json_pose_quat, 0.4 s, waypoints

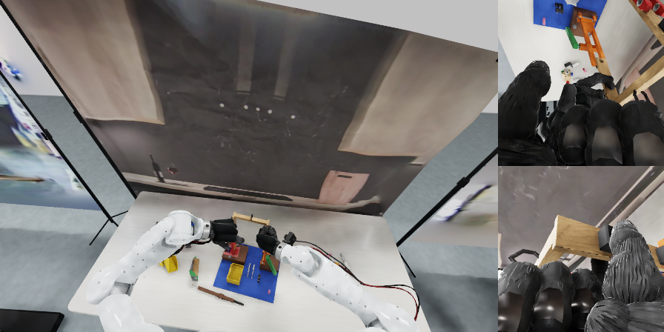R 478 -108 355, 81 -18 -56, -23 -97 -2, 18, tips -2 -125 182, -7 -162 181, -4 -125 121, 9 -127 110, 20 -126 101. L 362 34 421, -31 -28 -91, 62 -79 3, 25, tips 3 123 185, -2 165 184, 1 125 124, 13 124 111, 23 124 101. Camera -57 -39 1274, 71 3 -71, 5 -100 1
{"right": {"position": [0.478, -0.108, 0.355], "rotation": [0.045, 0.877, -0.106, 0.466], "gripper": 0.018, "thumb": [-0.002, -0.125, 0.182], "index": [-0.007, -0.162, 0.181], "middle": [-0.004, -0.125, 0.121], "ring": [0.009, -0.127, 0.110], "little": [0.020, -0.126, 0.101]}, "left": {"position": [0.362, 0.034, 0.421], "rotation": [0.084, 0.925, 0.315, -0.194], "gripper": 0.025, "thumb": [0.003, 0.123, 0.185], "index": [-0.002, 0.165, 0.184], "middle": [0.001, 0.125, 0.124], "ring": [0.013, 0.124, 0.111], "little": [0.023, 0.124, 0.101]}}

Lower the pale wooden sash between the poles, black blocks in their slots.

{"right": {"position": [0.478, -0.108, 0.343], "rotation": [0.044, 0.878, -0.107, 0.465], "gripper": 0.000, "little": [0.020, -0.126, 0.100]}, "left": {"gripper": 0.029, "index": [-0.002, 0.165, 0.183]}}
